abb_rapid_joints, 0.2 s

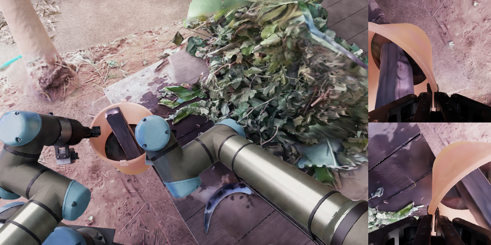R joints 130 -86 119 -147 -102 35, 371 112 176, 42 10 -90, -7 99 8, 5. L joints 70 -126 147 -137 -92 -29, 347 313 180, 40 -17 -90, -11 97 -23, 4. Camera 12 14 949, 47 1 -88, 8 -100 3
T_ROB_R: MoveAbsJ [130.0,-85.7,119.2,-147.1,-101.6,35.4], vmax, fine, tool0;
T_ROB_R: g_MoveTo 4.6;
T_ROB_L: MoveAbsJ [70.2,-125.9,146.6,-137.1,-91.8,-28.7], vmax, fine, tool0;
T_ROB_L: g_MoveTo 4.3;

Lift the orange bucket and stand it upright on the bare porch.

T_ROB_R: MoveAbsJ [127.3,-88.0,121.5,-148.4,-100.0,32.8], vmax, fine, tool0;
T_ROB_R: g_MoveTo 0.3;
T_ROB_L: MoveAbsJ [64.2,-125.8,146.3,-137.7,-89.4,-34.0], vmax, fine, tool0;
T_ROB_L: g_MoveTo 0.0;
